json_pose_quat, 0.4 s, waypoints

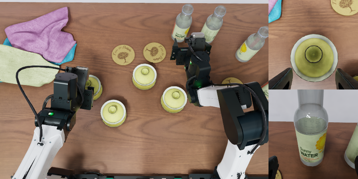R 504 -169 110, 97 3 -25, 3 -100 0, 91. L 310 204 124, 64 -11 -76, -17 -99 0, 53. Camera 23 45 913, 34 -2 -94, 0 -100 2
{"right": {"position": [0.504, -0.169, 0.110], "rotation": [0.007, -0.789, -0.013, -0.614], "gripper": 0.091}, "left": {"position": [0.310, 0.204, 0.124], "rotation": [0.031, 0.934, -0.079, 0.348], "gripper": 0.053}}

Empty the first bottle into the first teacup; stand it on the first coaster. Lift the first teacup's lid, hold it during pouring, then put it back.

{"right": {"position": [0.514, -0.164, 0.114], "rotation": [0.004, -0.780, -0.009, -0.625]}, "left": {"position": [0.319, 0.201, 0.135], "rotation": [0.032, 0.930, -0.074, 0.359], "gripper": 0.052}}
